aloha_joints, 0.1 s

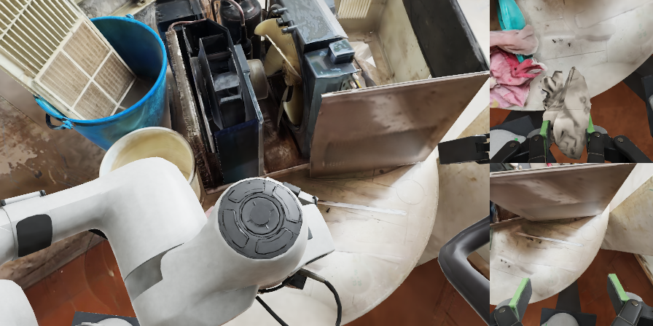R joints 4 -59 -3 -155 0 116 -7, 337 -299 403, 34 6 -94, 17 -99 0, 91. L joints -52 -29 -9 -155 -4 126 -37, 178 -15 232, 1 1 -100, -31 -95 -1, 41. Camera 100 -28 844, 41 9 -91, 10 -99 -6
[-0.908, -0.503, -0.162, -2.710, -0.077, 2.205, -0.652, 0.45, 0.062, -1.026, -0.059, -2.698, 0.004, 2.019, -0.120, 1.00]

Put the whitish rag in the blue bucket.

[-0.760, -0.727, -0.080, -2.733, -0.058, 2.003, -0.740, 0.03, 0.062, -1.026, -0.059, -2.698, 0.004, 2.019, -0.120, 1.00]
